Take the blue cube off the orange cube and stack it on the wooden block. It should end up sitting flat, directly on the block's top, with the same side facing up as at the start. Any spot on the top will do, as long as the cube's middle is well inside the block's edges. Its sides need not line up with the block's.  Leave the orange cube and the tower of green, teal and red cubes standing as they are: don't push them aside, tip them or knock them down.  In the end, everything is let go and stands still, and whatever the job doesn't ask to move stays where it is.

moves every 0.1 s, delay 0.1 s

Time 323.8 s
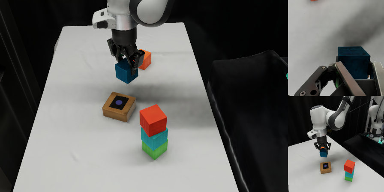C544 R483650430503600500576498435047e577515421

R486498470
R485502474
R483506477
R482507478500500503490
R481506481500500503490
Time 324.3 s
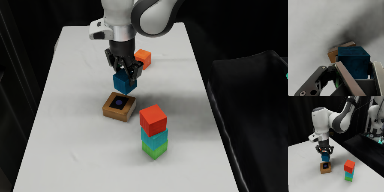C544 R482653419503600500576497435047e575516418

R482502486500500504490
R483501491500500504490
R485501494500500504490
R486502496500500504490
R486503495500500504490
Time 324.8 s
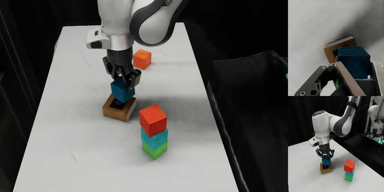C544 R481656416503600500576498435047e573518417

R486503495500500503490
R486503494500500503490
R486500495500499503490
R486498496500499504490
R486495497500500504490
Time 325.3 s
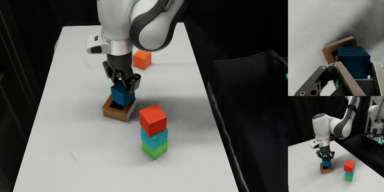C544 R481659415503600500576497435047e571519417

R487494497500500504490
R487493498500500504490
R487493498500500504490
R489494498
R493496499
